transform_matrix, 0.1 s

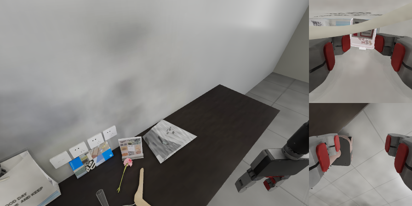R 344 -420 268, 3 0 -100, 2 -100 0, 106. L 337 682 199, 4 3 -100, -66 75 -1, 48. Base. Camera 73 0 936, 79 0 -62, 0 -100 0
right matrix: 0.999 0.019 0.030 0.344 0.019 -1.000 0.003 -0.420 0.030 -0.002 -1.000 0.268; gripper: 0.106
left matrix: -0.752 -0.658 0.045 0.337 -0.657 0.753 0.030 0.682 -0.054 -0.007 -0.999 0.199; gripper: 0.048
base: 0.000 0.000 0.000

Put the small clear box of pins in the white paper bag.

right matrix: 0.999 0.019 0.029 0.344 0.019 -1.000 0.003 -0.420 0.029 -0.003 -1.000 0.268
left matrix: -0.752 -0.658 0.043 0.337 -0.657 0.753 0.030 0.682 -0.052 -0.005 -0.999 0.196; gripper: 0.047
base: 0.000 0.000 0.001
